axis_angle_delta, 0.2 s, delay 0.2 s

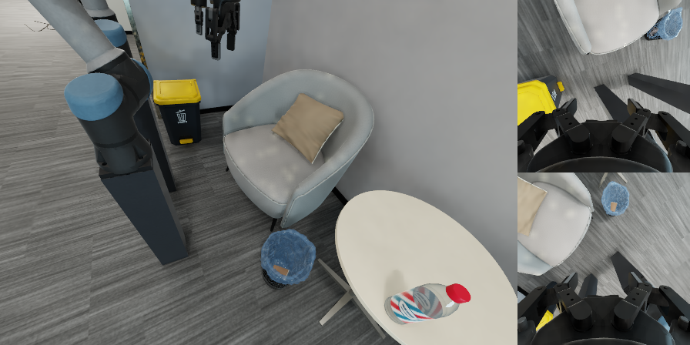R 322 -245 1052, -3 0 -100, -65 -76 2, 85. L 375 396 929, -13 -26 -96, -25 -93 29, 85. Camera 161 -823 1242, 33 59 -74, 92 -38 11

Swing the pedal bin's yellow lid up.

right position: 0.0 0.0 0.0
left position: -4.2 13.5 -10.3; rotation: -0.47 -0.02 0.88 24.7
